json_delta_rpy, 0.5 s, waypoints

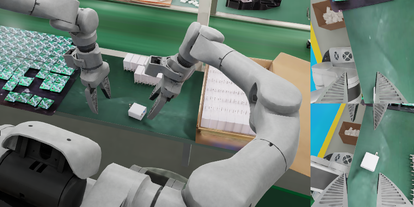R 512 66 76, -13 40 -91, 95 31 0, 79. L 463 238 76, -2 -9 -100, 100 -9 -1, 71. Camera -192 -234 949, 62 25 -75, 38 -93 0

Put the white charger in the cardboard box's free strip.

{"right": {"position": {"x": 1.7, "y": 12.5, "z": 2.2}, "rotation": {"roll": -5.0, "pitch": -2.0, "yaw": 11.2}}, "left": {"position": {"x": -21.5, "y": 42.7, "z": 14.7}, "rotation": {"roll": -0.5, "pitch": -0.7, "yaw": -0.1}}}
